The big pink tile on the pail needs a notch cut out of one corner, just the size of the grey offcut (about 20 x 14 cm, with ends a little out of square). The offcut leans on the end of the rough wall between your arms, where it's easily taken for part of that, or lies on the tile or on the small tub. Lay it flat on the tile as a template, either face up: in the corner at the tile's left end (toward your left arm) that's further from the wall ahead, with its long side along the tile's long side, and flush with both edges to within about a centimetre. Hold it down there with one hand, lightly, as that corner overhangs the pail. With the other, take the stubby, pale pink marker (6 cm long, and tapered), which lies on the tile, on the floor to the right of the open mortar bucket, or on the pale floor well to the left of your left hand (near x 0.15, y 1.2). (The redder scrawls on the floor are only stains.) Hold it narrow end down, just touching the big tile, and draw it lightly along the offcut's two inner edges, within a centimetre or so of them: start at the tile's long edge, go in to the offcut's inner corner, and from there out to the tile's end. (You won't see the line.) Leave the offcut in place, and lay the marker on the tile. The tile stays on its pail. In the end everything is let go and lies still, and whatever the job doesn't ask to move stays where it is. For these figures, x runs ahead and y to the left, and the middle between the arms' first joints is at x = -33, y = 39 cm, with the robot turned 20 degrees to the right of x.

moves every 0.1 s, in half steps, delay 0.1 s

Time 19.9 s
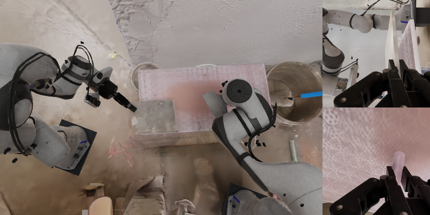C580 R587723301530594518451499587017e600616184 L481722285579500439500600500011e403617277

R502498498
hold
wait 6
R500508500498500502490 L500510496
R500518502498500504490 L500522496502498500490
R500526502496500506490 L500534496
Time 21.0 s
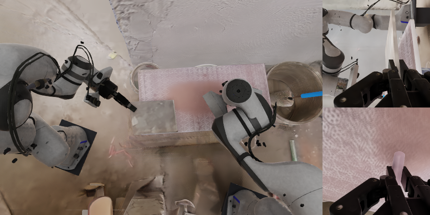C580 R587723301531593517451500587017e601616185 L481722285579500438501600500011e404617277

R498534504496502510490 L500544498504496502490
R498534504496502510490 L502548502
R496530504498504508490 L504548504
R492526506500504508490 L504548506
R490522506502504506490 L506548506
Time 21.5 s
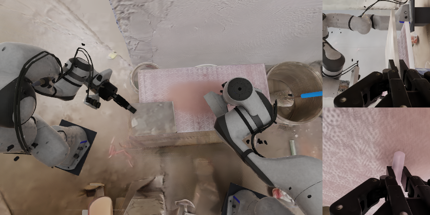C580 R588727301529595514450502587017e605616188 L481725284579500439501600501011e405617279

R490516506502502506490 L506540508
R492512506504502506490 L506534508
R492508506504504504490 L506530510
R494506506504504504490 L506526510
R494506506504504504527 L508524510502498502530
